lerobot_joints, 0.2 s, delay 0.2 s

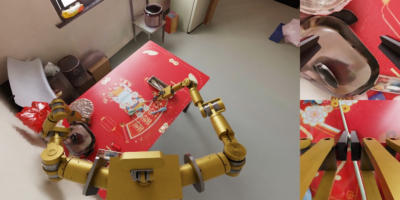R joints -28 76 71 -19 63 74 -86, 607 -80 25, 5 63 -77, 100 -9 -1, 5. L joints 33 48 -64 -115 -77 136 -68, 354 491 124, 3 0 -100, 0 -100 0, 91. Camera -86 -33 1300, 48 0 -88, -3 -100 -1
{"right_j1.pos": -28.4, "right_j2.pos": 75.6, "right_j3.pos": 71.3, "right_j4.pos": -18.6, "right_j5.pos": 62.7, "right_j6.pos": 74.1, "right_j7.pos": -86.3, "right_grip.pos": 5, "left_j1.pos": 33.1, "left_j2.pos": 48.4, "left_j3.pos": -63.8, "left_j4.pos": -115.1, "left_j5.pos": -77.4, "left_j6.pos": 135.5, "left_j7.pos": -68.4, "left_grip.pos": 100}

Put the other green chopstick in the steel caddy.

{"right_j1.pos": -31.2, "right_j2.pos": 68.7, "right_j3.pos": 66.6, "right_j4.pos": -43.5, "right_j5.pos": 62.1, "right_j6.pos": 75.7, "right_j7.pos": -55.6, "right_grip.pos": 0, "left_j1.pos": 33.1, "left_j2.pos": 48.4, "left_j3.pos": -63.8, "left_j4.pos": -115.1, "left_j5.pos": -77.4, "left_j6.pos": 135.5, "left_j7.pos": -68.4, "left_grip.pos": 100}
